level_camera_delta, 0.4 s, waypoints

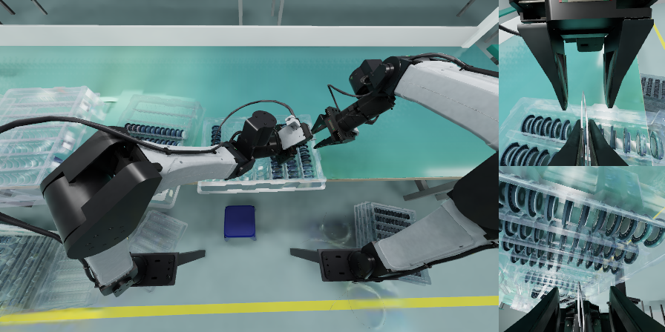R 209 425 291, -52 85 -3, 29 15 -95, 43. L 165 424 280, 90 29 32, 29 16 -94, 6. Camera 550, 1 91 42, 100 -1 0

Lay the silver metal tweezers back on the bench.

R500498503501500499501 L500500500499500501498
